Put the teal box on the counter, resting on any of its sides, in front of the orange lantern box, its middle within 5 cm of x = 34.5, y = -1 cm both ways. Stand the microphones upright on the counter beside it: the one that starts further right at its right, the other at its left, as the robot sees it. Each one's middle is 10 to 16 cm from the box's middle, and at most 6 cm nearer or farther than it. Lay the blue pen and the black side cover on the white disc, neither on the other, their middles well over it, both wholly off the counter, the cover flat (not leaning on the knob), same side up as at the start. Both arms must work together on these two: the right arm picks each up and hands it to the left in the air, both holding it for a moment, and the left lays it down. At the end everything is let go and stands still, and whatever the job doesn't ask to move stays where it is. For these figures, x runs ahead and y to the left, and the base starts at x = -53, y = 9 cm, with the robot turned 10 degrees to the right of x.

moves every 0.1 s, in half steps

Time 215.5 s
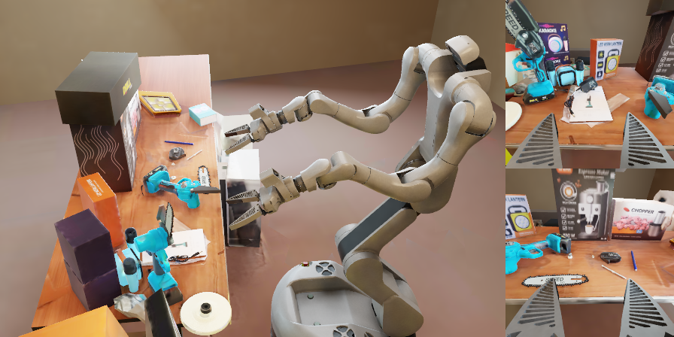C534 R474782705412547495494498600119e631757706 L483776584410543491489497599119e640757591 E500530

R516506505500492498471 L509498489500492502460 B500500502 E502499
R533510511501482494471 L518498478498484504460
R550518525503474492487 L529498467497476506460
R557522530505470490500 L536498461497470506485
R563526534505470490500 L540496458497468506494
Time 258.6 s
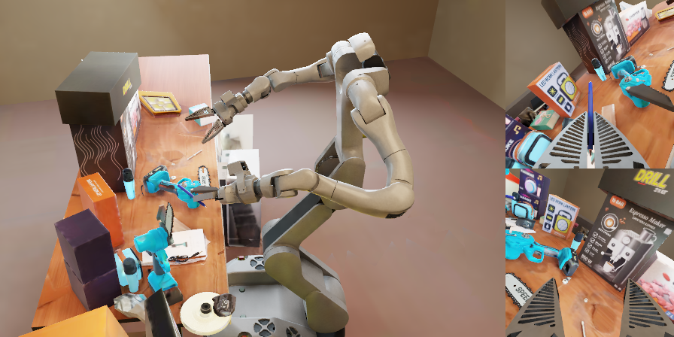C534 R442768709418537457444461573119e591742777 L455767594415543531550547573008e610727547 E500530

R505520566488534491500 L514522449512472495493
R503516566488534491500 L514522449512470495493
R503516566488534491500 L514522449512470497493
R501514566488532493500e518538457 L514520449512472497493
R501514566488532493500e512540453 L514520449512472495493
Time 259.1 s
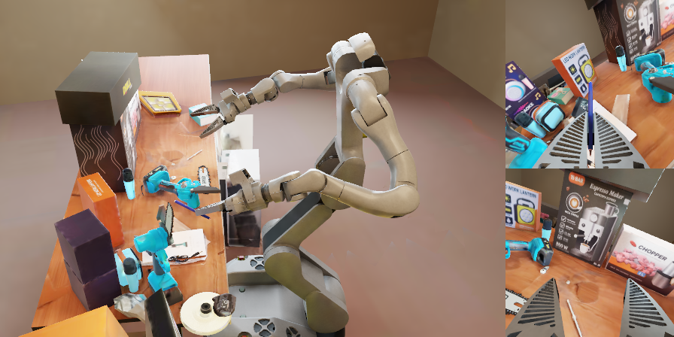C534 R442772727411540479467472590119e597749769 L458772581411544513531538587008e617734553 E500530

R499512570488534493500 L512518449512472495493
R497506568488534493500 L510514448512472497493
R497506566488534493500 L508512448512470499493
R497504566488534493500 L510514448512470499493
R497504566488534495500 L510516452512472497493
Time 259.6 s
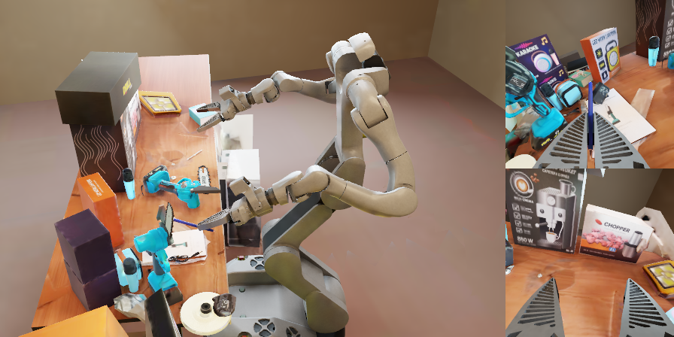C534 R442775743410544501491480598119e596757759 L460775568411545496511529595008e619741559 E500530

R495504566488534495500 L510516452512472497493
R495506566488534493500 L508514452512472497493
R495506568488534493500 L508514454512472497493
R493506566488532495500 L508514454512472497493
R493508564488532495500 L508514454512472497493
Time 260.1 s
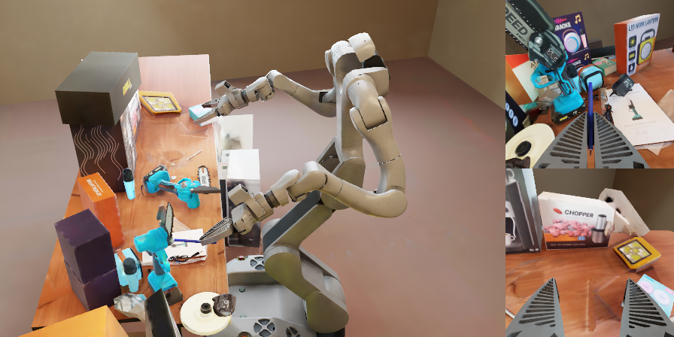C534 R442778763417550525523489597119e585764743 L463779553416550477485519597008e614751569 E500530

R495508564488534495500 L508514454512472499493
R495506562486534495500 L506514452512472499493
R493508562486532495500e426498448 L508516448514472497493
R491508562486532495500e422492450 L508516450514472497493
R491506564488532493500 L508516452512472497493
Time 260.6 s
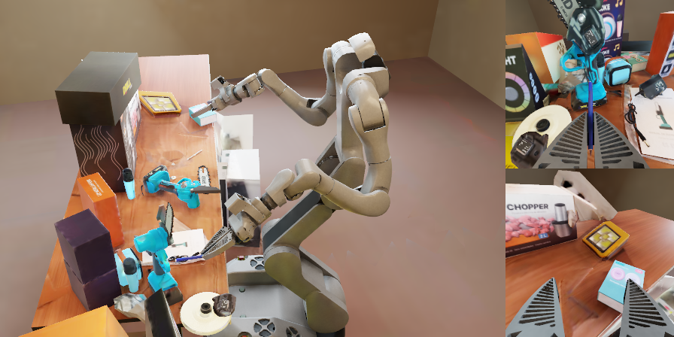C534 R442781780429557542548495588119e571765730 L465782542424554464464511593008e606759579 E500530

R491506560488532493500 L508516452512472497493
R491504562488532495500 L508516448512470499493
R491504564488534495500 L506516450512470499493e445514529
R491504560490530496500e412458448 L506516456512474497493e451506514
R490500548492526498500e422456450 L504512462510480496493
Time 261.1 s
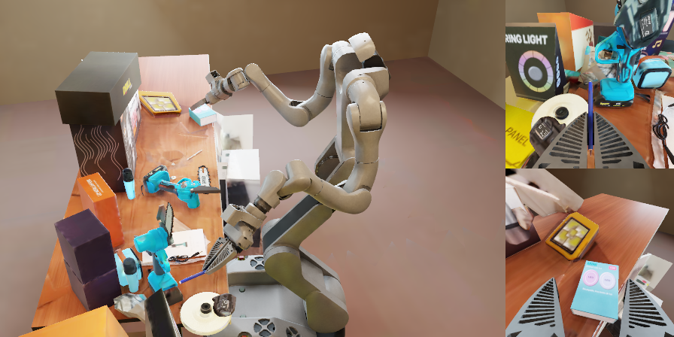C534 R442784799449565556573498569119e549757719 L468786528437560452441503581008e593763587 E500530

R487502523490518500500 L504508468506484498493
R489498514494510500500 L501506482504490498493
R495494520496510500500 L501506488504492498493
R497498524496512498500e463472476 L503506484502490498493
R497498522498512500500e463468472 L503506484502492500493
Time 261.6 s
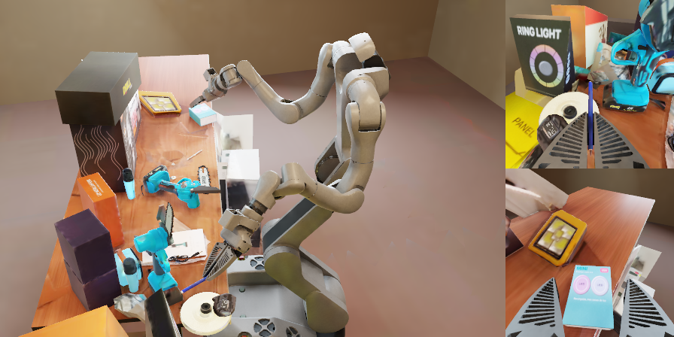C534 R442785805457568559580499560119e540751715 L469787523442563448434502575008e588763587 E500530

R488498503496506502500 L503506488504494500493
R492498508496506500500 L503504486504494500493
R495496514498506500500 L500504492502494498493
R497496514498506500500 L500506492502494498493
R499498516498508500500e475474485 L500506494504494498493
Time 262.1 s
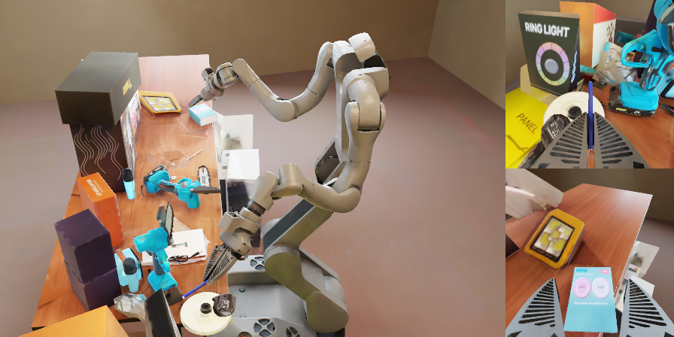C534 R441786808460570560583500556119e535747713 L469788520445564446430500571008e585763588 E500530

R499496514498506500500e477474481 L500506496
R488494495 L500504496
R494496496
hold
hold
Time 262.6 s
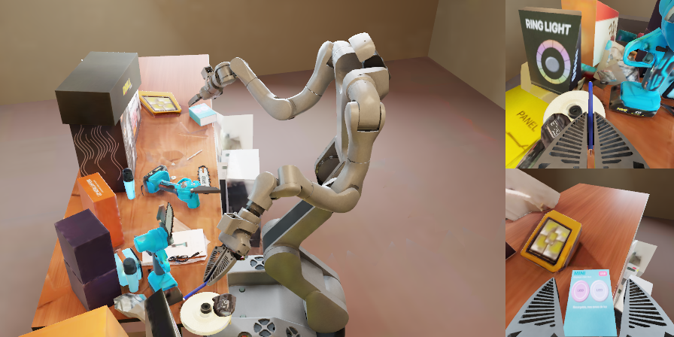C534 R440785808461570559584501554119e532744711 L470788520446565446429500571008e584763587 E500530

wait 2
R500518502496498496500 L494514492
R498538502490496494500 L487528483
R496546504488496491500 L483542479
R492546500488496493500 L481550477
R492540500488496493500 L491544484
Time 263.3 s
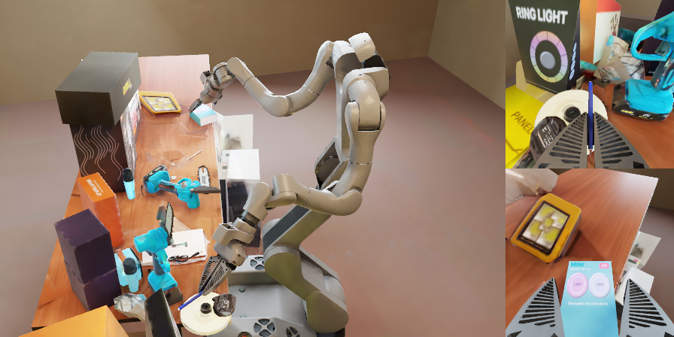C534 R440794809464576554583500556119e530742714 L466795516446565446429499571008e585762584 E500530

R494536500490498496500e481482513 L498534492
R492518500494500498460e488486503 L502520498498500500517
R494504498498500500460 L502510500498500500517e512498491
R496496500500500502468 L502504502500500500515e508496490
R498496500500500502478
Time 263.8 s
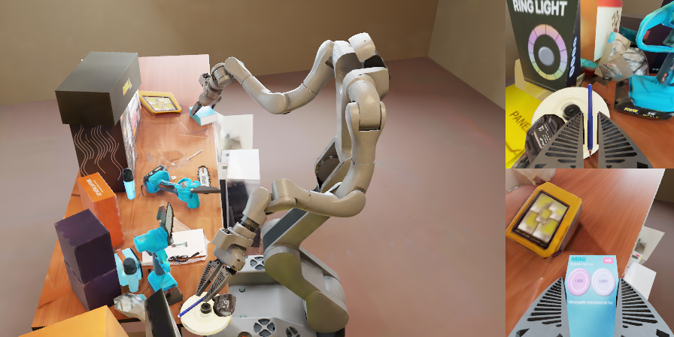C534 R440799809466580550582500557092e527740716 L465799515446565446429499570023e588761581 E500530

R498498500500500502478
R496498500500500500478
hold
hold
hold
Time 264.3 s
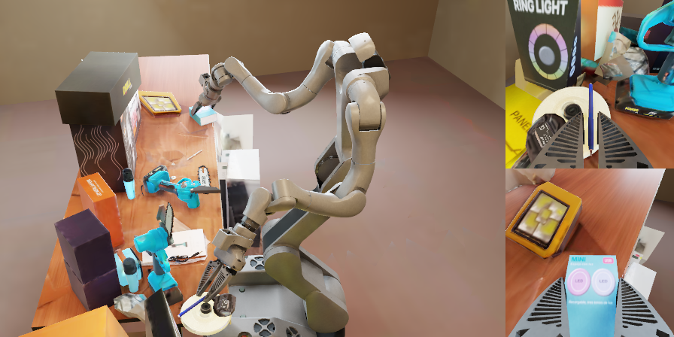C534 R440799809466580550582500557092e527740716 L466799515446565446429500570024e588761582 E500530

L502482502
L504462504
R500482500504500504490 L501440512498500502528
R500468500508500506490 L497432520498500502528
R502456500512500507490 L484444537496498506516
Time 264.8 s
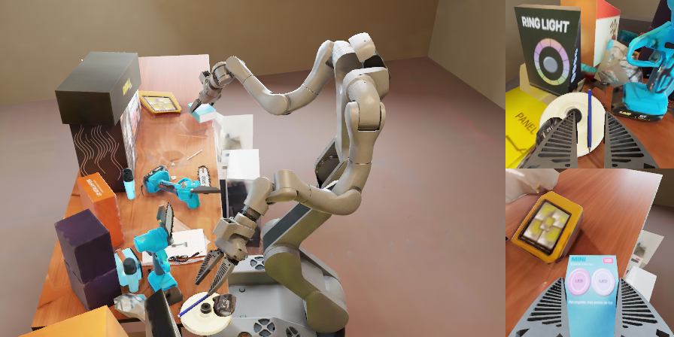C534 R439794809463577552582501557092e528741715 L466790518446564445429501570050e584762584 E500530

R504448500514500507490 L473458553494498508500
R506442502514500509490 L469470561492496510500
R508444504514502509490 L473476557492494510500
R510470504508502504490e509504482 L473480559492494510500e493512558
R508494502 L475480557492494510500e491512564
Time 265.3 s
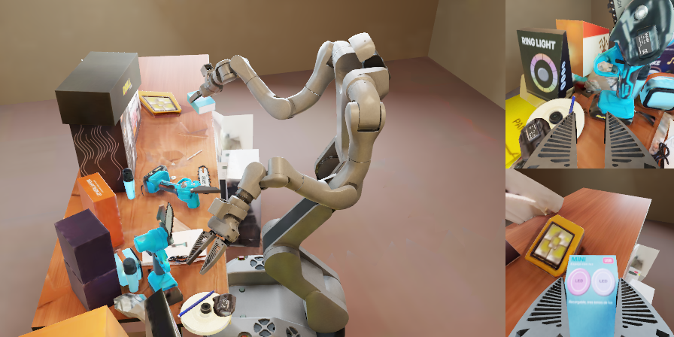C534 R439782809458569559582501557092e532743711 L459783532444555438426502567051e581765595 E500530

R504504500 L471482567494498510500
R504500502 L471482563494496510500
R506502502 L475482557492494510500e489504558
R506502502 L473484557492494508500e487502563
R504502502 L463488562496496508500
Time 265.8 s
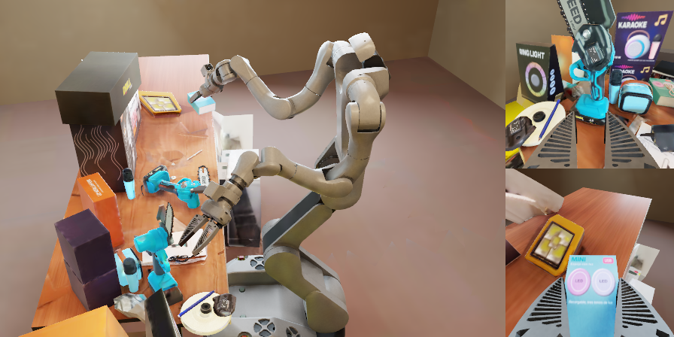C534 R439782809458569559582501557092e532743710 L452778548443546432424501565051e578765607 E500530

L457484552496496506500
L446480535498496504500
L437478523502496502500e432480539
L429474511504496500500e420474536
L425478510506496500500
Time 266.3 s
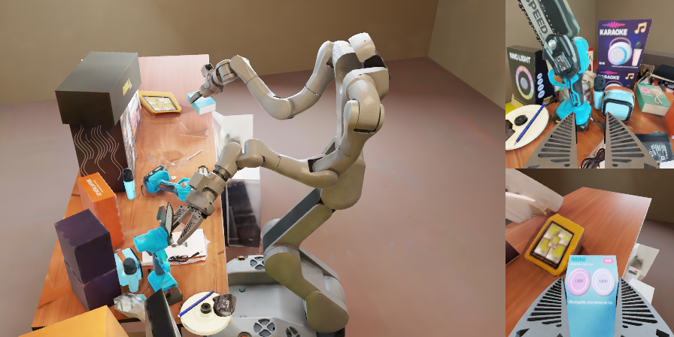C534 R439782809459569559582501557092e532743710 L438775555445545430422500562051e564761614 E500530

L426478500506496498500
L428478493506494498500
L429476483506488498500
L429478475506484498500
L440478465504482500500
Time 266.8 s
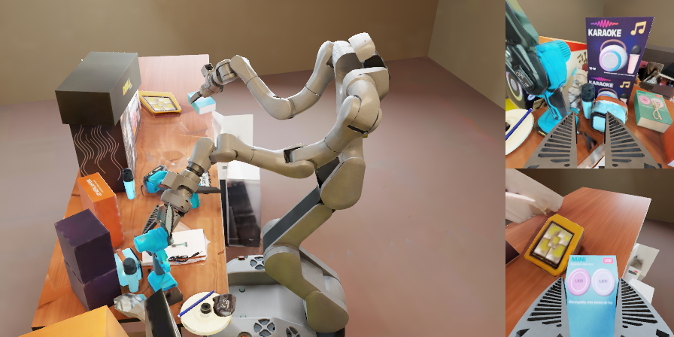C534 R439782809459569559582501557092e532743710 L424774551452550428417501556051e546752614 E500530

L456478464502482500500e428440501
L468482464502482500500e440446501
L474484491502492502500
L480484489502492502500
L487494481502490500500
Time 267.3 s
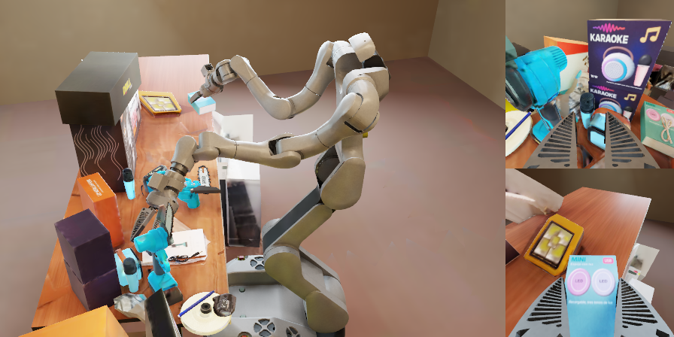C534 R439782809459569559582501557092e532743710 L417772545461551423411501545051e533741613 E500530

L487490477502490500500
L489490481500492502500
L491492484500494502500
L493494486500494500500
L493492484500492500500e478472499
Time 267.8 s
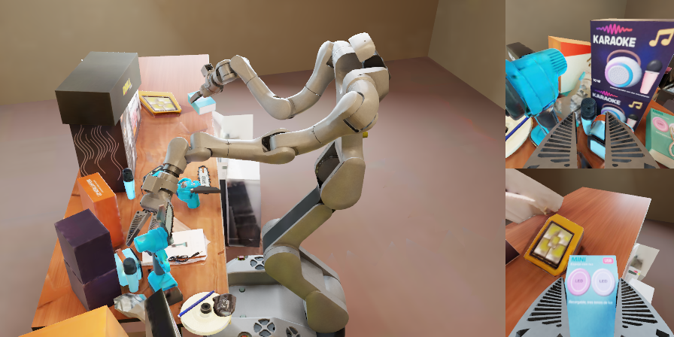C534 R439782809459569559582501557092e532743710 L415772540466551421408501540051e528735611 E500530

L491490488502494500500
L488490495
L494490496
L500496496
L500498496
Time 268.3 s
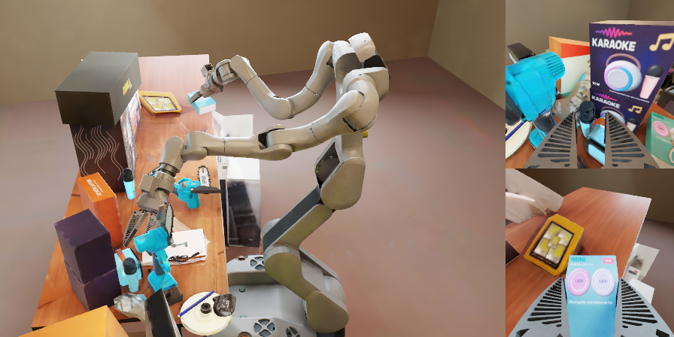C534 R439782809459569559582501557092e532743710 L413771540467552421408501539051e526732610 E500530

hold
L502498498
L502498498
hold
hold
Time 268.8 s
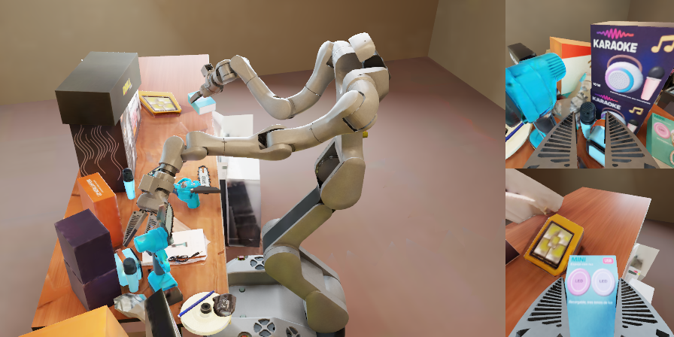C534 R439782809459569559582501557091e532743710 L413771539468552421407500538051e526732610 E500530

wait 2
L498506492498498502500
L495512484496498502500
R495498488502496500490 L491516474494500502500
R491496476502492502490 L490514467494500504500
R486496459504486504490 L492514466494500502500
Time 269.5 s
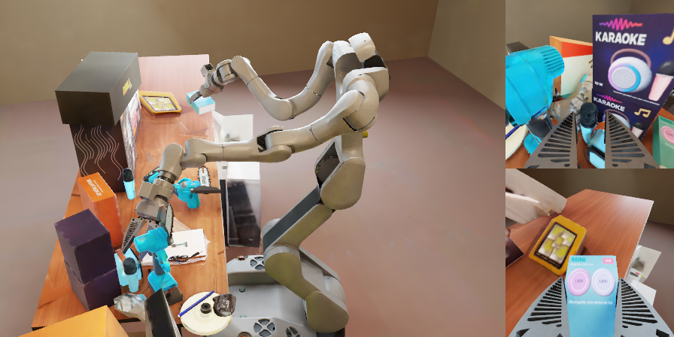C534 R439781808457568559581501558091e533744710 L412775535468550419407500537051e525731607 E500530

R482498449504482504490 L492510468
R479500443504482504490 L491508470e493488486
R481500445504482504490 L489506471e493486488
R479498443502482504490 L488500489500502502474
R480498447502482504490 L490492498500502504474
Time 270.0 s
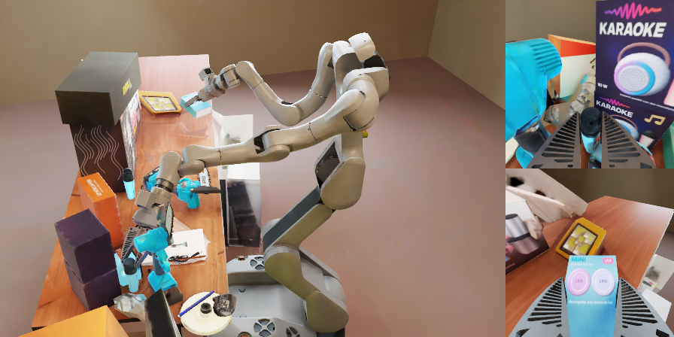C534 R433779794445564554571502571091e541750708 L411778529467549419407500537035e524728603 E500530

R481498445504482506490e536526510 L496494498498500502489
R483498445504482506490 L498502502498500500492
R484498451504484504490 L500482502494500502492
R480496449504484504490 L500464502490498504492
R479494447504482506490 L504456510486498503490
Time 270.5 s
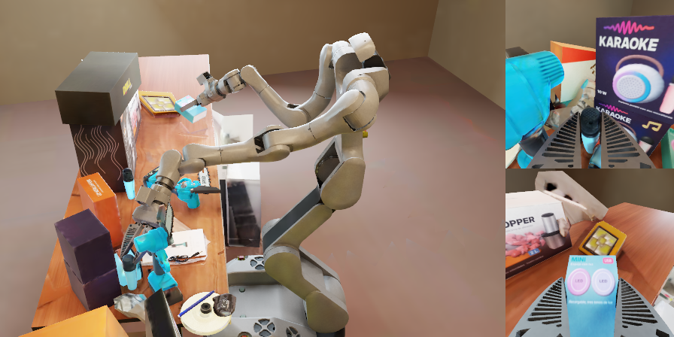C534 R428778781435560547559502580091e548755710 L411773529467544417407500536034e524729605 E500530

R480494447504482506490e531522521 L501448514484498505490
R482494447504482504490 L503444514482498507490
R486494451504484504490 L503444512482498507490
R484494447502484506490 L503448514484498507490
R485494443502484506490 L505446516486498507490
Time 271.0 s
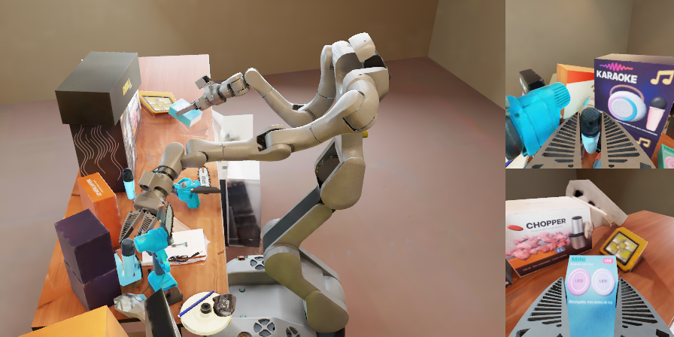C534 R424776769426555538547502588091e554759713 L412759532467530411406500535034e526732609 E500530

R487494443502482504490 L511450525492504504490
R487494441502482504490e523512523 L517458531500510500490
R489496443502484504490 L520474543506522496490
R492496448504486504490 L520482549510528494490
R493494444502484504490 L521496553510530492490
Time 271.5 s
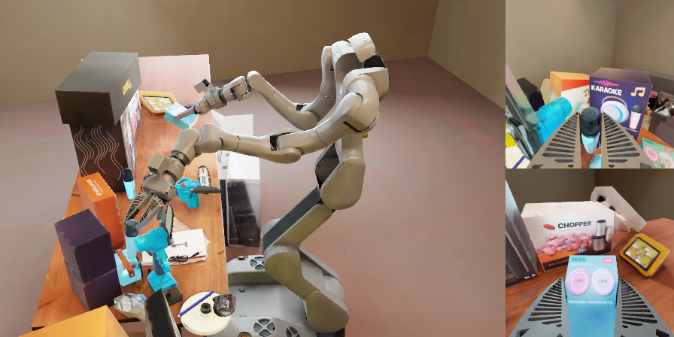C534 R421774755420552529534501594091e559762717 L415749541454533418413499549034e535741619 E500530

R493494442500484504490 L515498557508532492490
R495494442500484504490 L505510556506522492490
R495494440500484504490e515506525 L500518552504512494490e513514487
R497494440500484502490e515506527 L485520557504508496490e503506484
R498494448502486502490 L490522542
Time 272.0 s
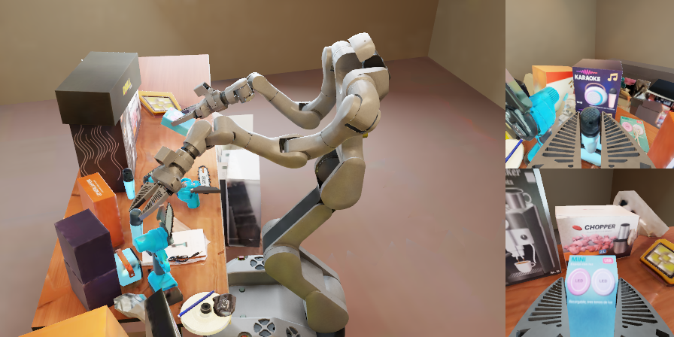C534 R420772742415550518521501598091e563763721 L415751554444539427420499561034e540746621 E500530

R501494444502486502490 L484524549
R501494440500486502490 L477520557502502498490
R501494440498486502490 L477518557e490490502
R503494438498484502490e511504521 L477514557502504500490e490490498
R505496438500484502490e511504525 L478514549502508498490
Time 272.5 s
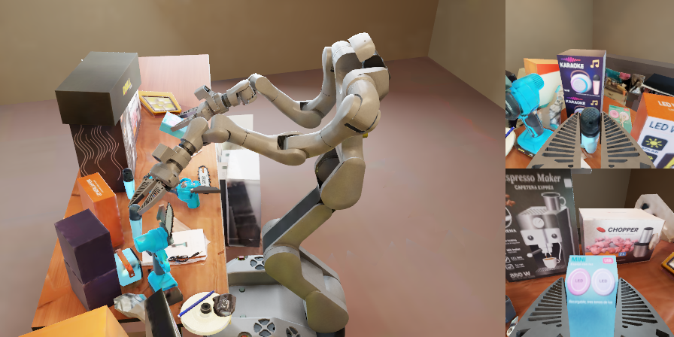C534 R420771728413548508509501600091e564763724 L411756567443542429422500562034e539745622 E500530

R504494448502488504490 L477514553502514498490
R505494444500488502490 L471512567502526496490
R505494440498486502490 L473516571504534494490
R503494438498484502490e501500522 L477518565504536494490
R503492438498484502490e499498526 L477518563502536494490e512520453
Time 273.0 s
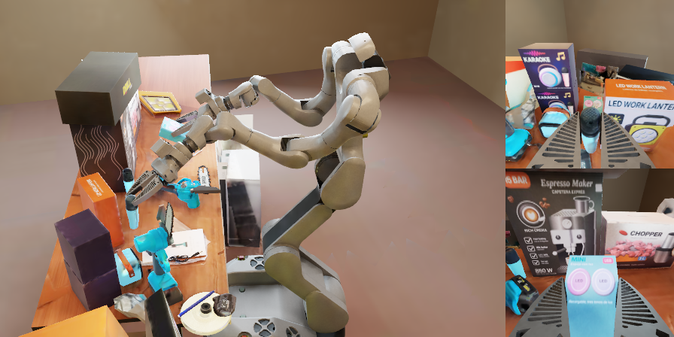C534 R421769714412547497497501600091e566764727 L403759584429546447440499580034e541747621 E500530

R503492446500486502490 L477528555502534496490e511518442
R503490446500488502490 L482536537498530496490
R503490444500488502490 L489550523498518496490
R502492450498488502490 L493552512500506498490
R502492460498490502490e495496522 L494548508
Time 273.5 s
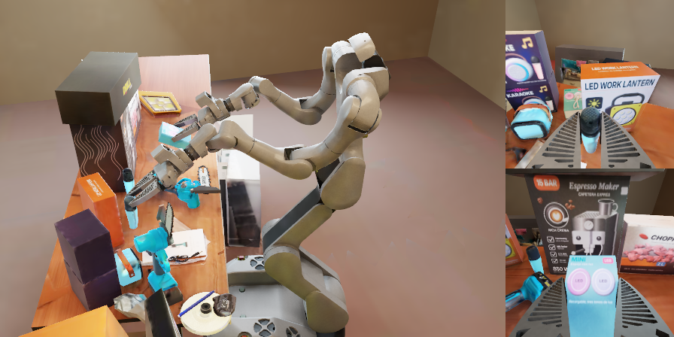C534 R422768703412546489487501599091e565763730 L400768591422548460454499589034e544750612 E500530

R499494474498494502490e495496522 L496530508e503504474
R499496484500496502490 L496526506e501502472
R501498480 L498524490
R501498476498496500490 L498526498
R499496480e493496516 L498522504
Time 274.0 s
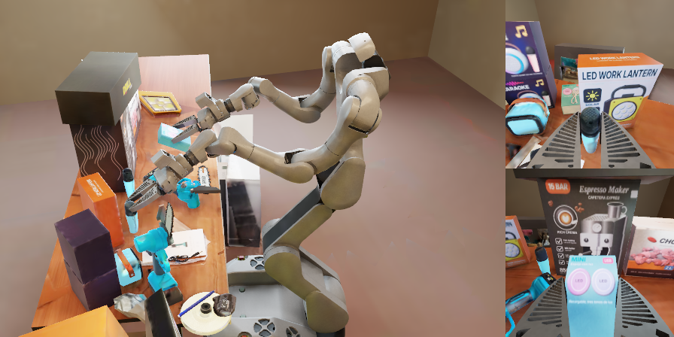C534 R422767698412545486484501599091e564763732 L399773592422548460454499589034e545751609 E500530

R501498482500496500490e495496520 L498520504
R498498490 L498520504
R501498486500496500490 L498518504e501500484
R501498486 L498518502e501500484
R501500488 L498514494
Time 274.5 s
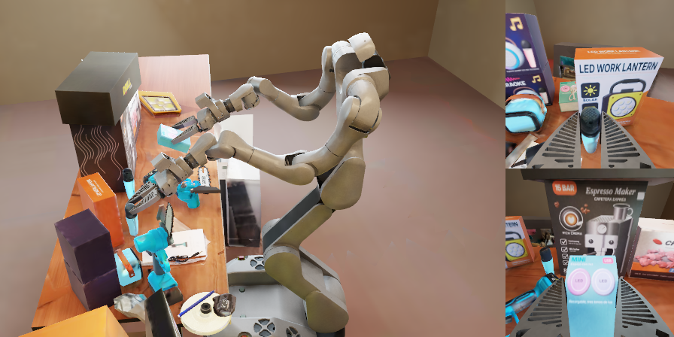C534 R422766696412545484482500598091e563762735 L399777593422548460454499589034e545751607 E500530

R500502490e499498514 L500510498
R500502494e501498514 L500506500
hold
hold
hold
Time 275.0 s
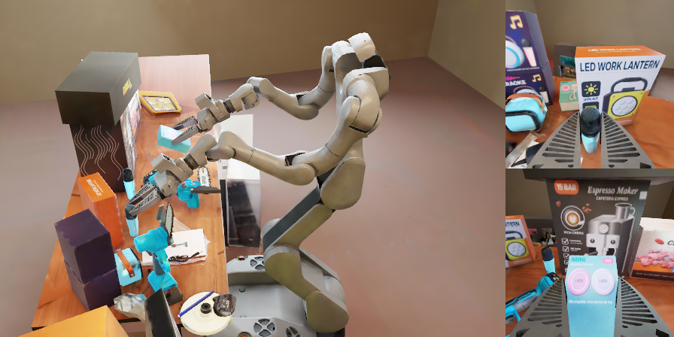C534 R422767695412545484482500598091e563762736 L399777593422548460454499589034e545751607 E500530

hold
hold
hold
hold
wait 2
R499500480500496500490 L500500500500502500521
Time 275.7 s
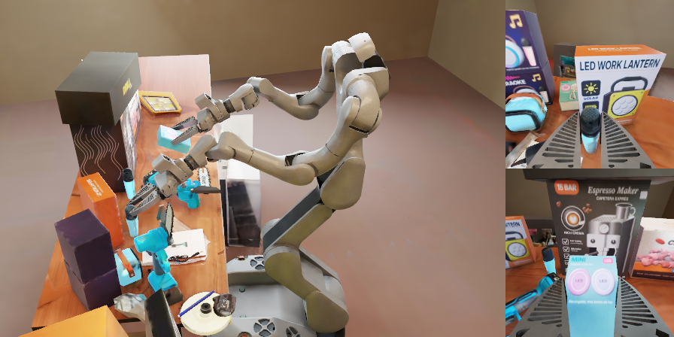C534 R422767694412545483481500598091e562762735 L399778593422548460454499589036e545752607 E500530

R496500460500494498490 L500500500500502500521
R493496442500492496490 L500498500500500500516
R491496432502490496490
R491494428502490496490 L512486507
R489494429502492494490 L522476511
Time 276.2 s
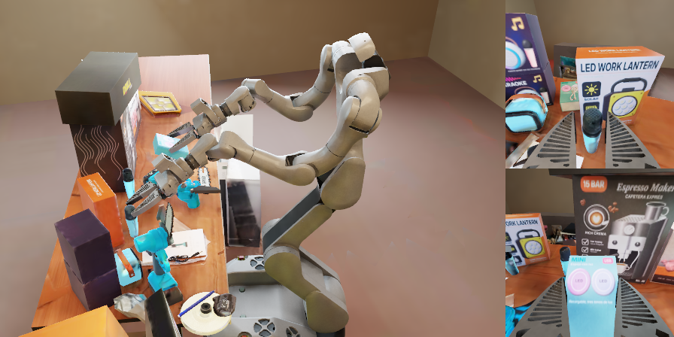C534 R420767679415548477474500597091e555760730 L400776593422548460454499589053e546752607 E500530

R489494427502492494490e453480480 L533466516
R492492426500490496490e453478488 L541462518
R485488437502492498490 L546470498498506504500
R485490433502492496490 L547480478498510508500
R490494425502490494490 L548496454496512508500
